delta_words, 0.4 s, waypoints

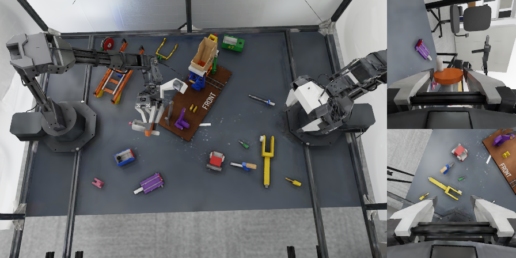R 265 669 240, -44 87 -22, -44 0 90, 62. L -152 792 258, 1 33 -95, -12 -94 -33, 55. Camera 968, -1 95 30, 100 1 0

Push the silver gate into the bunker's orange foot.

R right 0 open 1 L left 2 up 14 away 8 tipnear 3 ccw 3 tipleft 1 close 41
